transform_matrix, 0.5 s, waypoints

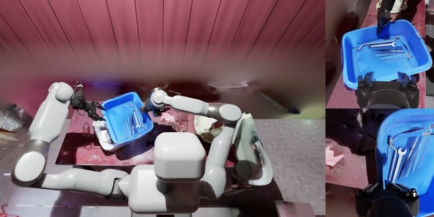R 481 135 179, 28 37 -89, -44 87 22, 8. L 400 347 278, 11 -49 -86, -98 -19 -2, 71. Camera -130 24 1178, 54 -2 -84, -1 -100 2
right matrix: -0.852 -0.441 0.282 0.481 -0.329 0.870 0.367 0.135 -0.407 0.219 -0.887 0.179; gripper: 0.008
left matrix: 0.156 -0.982 0.109 0.400 -0.849 -0.189 -0.494 0.347 0.506 -0.015 -0.863 0.278; gripper: 0.071

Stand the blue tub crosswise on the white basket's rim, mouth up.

right matrix: -0.824 -0.508 0.249 0.485 -0.399 0.834 0.381 0.200 -0.402 0.215 -0.890 0.142; gripper: 0.000
left matrix: 0.156 -0.982 0.110 0.400 -0.849 -0.190 -0.493 0.348 0.505 -0.017 -0.863 0.277; gripper: 0.072
